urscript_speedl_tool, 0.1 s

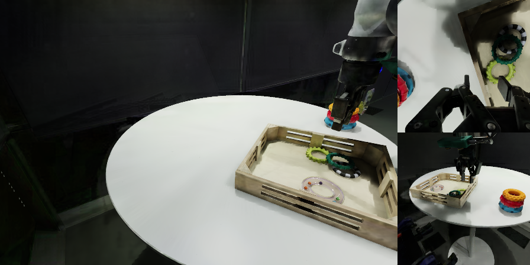R 377 253 470, 1 100 1, -79 1 -62, 48. Camera 350, -3 48 88, 100 5 0

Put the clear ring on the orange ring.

speedl(in_tool([0.027, 0.090, 0.013, 0.00, 0.00, 0.00]), a=5)
rq_move(115)
